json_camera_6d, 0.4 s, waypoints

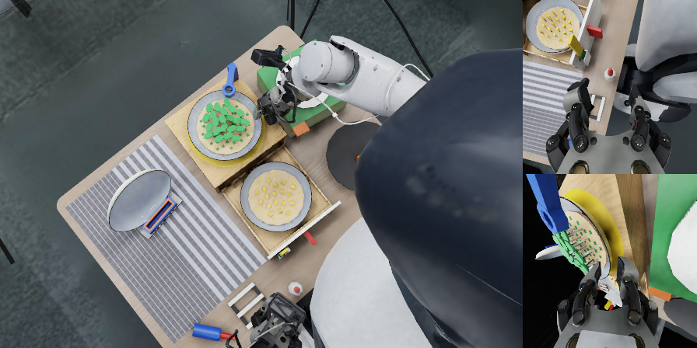R 0 -142 1059, -55 31 77, 79 -9 60, 28. L 57 296 961, 40 -43 81, 82 56 -11, 65. Camera 1134, 0 -20 -98
{"right": {"position": [0.000, -0.142, 1.059], "rotation": [-0.258, -0.946, 0.196, 0.792, -0.091, 0.604], "gripper": 0.028}, "left": {"position": [0.057, 0.296, 0.961], "rotation": [0.403, -0.708, -0.580, 0.822, 0.558, -0.110], "gripper": 0.065}}

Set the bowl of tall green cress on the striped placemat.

{"right": {"position": [-0.005, -0.140, 1.065], "rotation": [-0.267, -0.944, 0.196, 0.789, -0.097, 0.606], "gripper": 0.000}, "left": {"position": [0.057, 0.296, 0.961], "rotation": [0.403, -0.708, -0.580, 0.822, 0.559, -0.110], "gripper": 0.066}}
